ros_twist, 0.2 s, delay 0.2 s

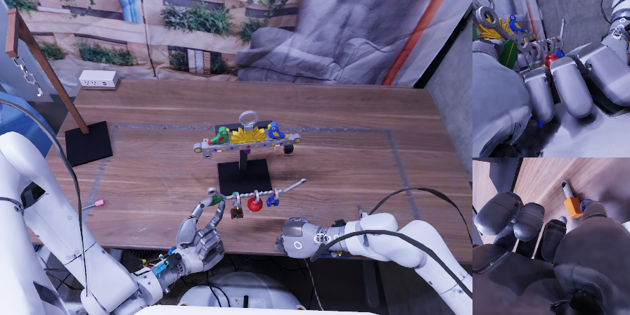R 363 -127 28, 61 4 -79, 3 -100 -2, 31, tips -50 -144 240, -46 -182 239, -19 -135 143, 4 -133 146, 21 -137 140. L 364 81 222, 58 -46 67, 15 -75 -65, 22, tips -78 151 215, -80 184 217, -35 141 113, -14 141 110, 7 145 107. Camera 30 10 881, 58 4 -81, 6 -100 0

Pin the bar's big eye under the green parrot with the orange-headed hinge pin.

right_twist: {linear: {x: 0.015, y: -0.002, z: -0.024}, angular: {x: 0.00, y: 0.00, z: 0.00}}
right_gripper: {position: 0.034}
right_thumb: {thumb_x: 0.000, thumb_y: 0.000, thumb_z: 0.000}
right_index: {index_x: 0.000, index_y: 0.000, index_z: 0.000}
right_middle: {middle_x: 0.000, middle_y: 0.000, middle_z: 0.000}
right_ring: {ring_x: 0.000, ring_y: 0.000, ring_z: 0.000}
right_little: {little_x: 0.000, little_y: 0.000, little_z: 0.000}
left_twist: {linear: {x: 0.000, y: 0.000, z: 0.000}, angular: {x: 0.00, y: 0.00, z: 0.00}}
left_gripper: {position: 0.000}
left_thumb: {thumb_x: 0.000, thumb_y: 0.000, thumb_z: 0.000}
left_index: {index_x: 0.000, index_y: 0.000, index_z: 0.000}
left_middle: {middle_x: 0.000, middle_y: 0.000, middle_z: 0.000}
left_ring: {ring_x: 0.000, ring_y: 0.000, ring_z: 0.000}
left_little: {little_x: 0.000, little_y: 0.000, little_z: 0.000}
